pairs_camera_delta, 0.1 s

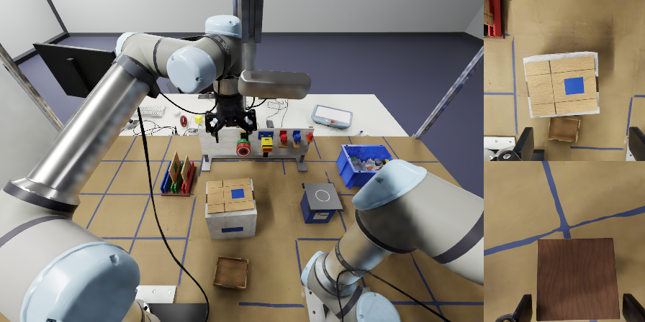R 632 290 889, 33 71 63, -27 71 -66, 87. L -29 -64 654, 3 68 73, 100 -5 1, 87. Camera 926, 0 -68 -73

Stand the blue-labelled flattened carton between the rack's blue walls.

R: position x=-20 y=-33 z=-28 rotation rx=+0.0 ry=-0.3 rz=-0.2 grip=+1 | L: position x=-34 y=+45 z=+36 rotation rx=+1.7 ry=+12.6 rz=-13.0 grip=-40
